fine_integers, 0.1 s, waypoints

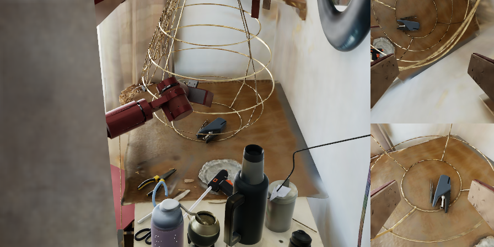R 290 156 173, -17 78 -60, 98 19 -2, 72. L 378 385 404, -1 -2 -100, -3 100 -2, 74. Camera 1057 -1087 1084, -45 69 -57, 84 54 0
29037,15592,17286,-14812,-17845,-7144,7170,37777,38549,40408,529,-31308,274,7400

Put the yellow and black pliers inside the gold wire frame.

29555,13848,17967,-13897,-17077,-7602,7254,37775,38548,40399,529,-31306,274,7400
